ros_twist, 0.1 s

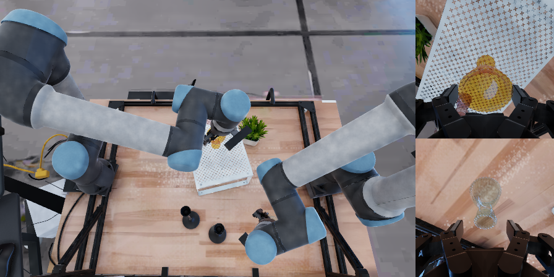R -185 -230 116, 30 -34 -89, 75 67 -1, 61. L 107 -28 225, 18 17 -97, -67 74 0, 74. Camera -283 -15 1031, 42 2 -91, 1 -100 -1

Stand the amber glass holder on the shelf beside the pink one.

right_twist: {linear: {x: 0.014, y: -0.017, z: -0.044}, angular: {x: 0.00, y: 0.00, z: 0.00}}
right_gripper: {position: 0.061}
left_twist: {linear: {x: -0.009, y: 0.000, z: 0.013}, angular: {x: 0.00, y: 0.00, z: 0.00}}
left_gripper: {position: 0.085}
